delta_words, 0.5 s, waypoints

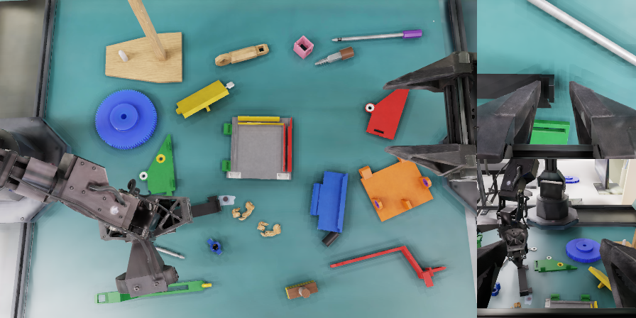R 169 483 161, -100 -1 1, 1 -2 100, 74. L -187 773 58, 0 100 1, -98 0 -21, 20. Camera 792, -4 97 22, 100 5 0

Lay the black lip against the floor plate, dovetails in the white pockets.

R right 0 L left 1 near 1 tipaway 0 close 20
